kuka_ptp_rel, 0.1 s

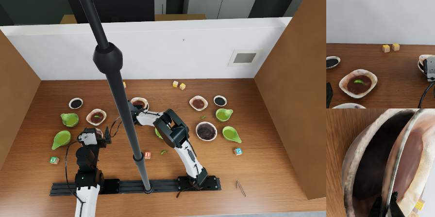R joints 46 126 84 -12 31 -56, 432 66 66, 72 0 -70, 70 1 72, 5. L joints 2 0 1 -5 1 -1, 242 255 191, 100 3 -8, 3 -100 2, 101. Camera -175 -49 995, 55 -4 -83, -4 -100 2

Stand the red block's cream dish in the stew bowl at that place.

R: PTP_REL {A1 -0.02, A2 0.04, A3 0.16, A4 -0.27, A5 0.04, A6 0.02}
R: GRIP(0.0)
